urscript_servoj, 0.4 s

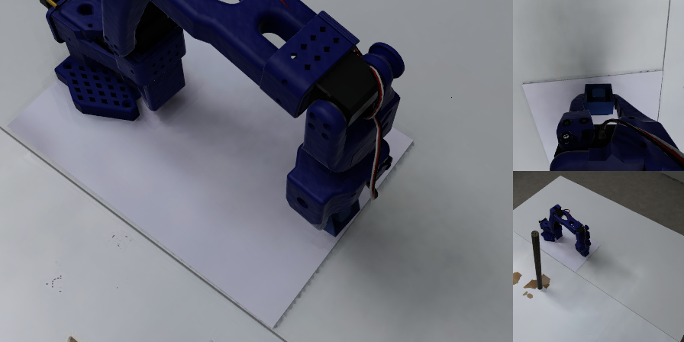R joints 0 14 -6 81 92, 223 6 51, 3 -1 -100, -2 -100 1, 30. Camera 321 -194 531, -30 34 -89, 74 67 0
servoj([0.0066, 0.2430, -0.1048, 1.4085, 1.6094])
rq_move(187)

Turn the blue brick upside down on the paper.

servoj([0.0133, -0.1458, 0.4412, 0.9412, 1.6123])
rq_move(225)
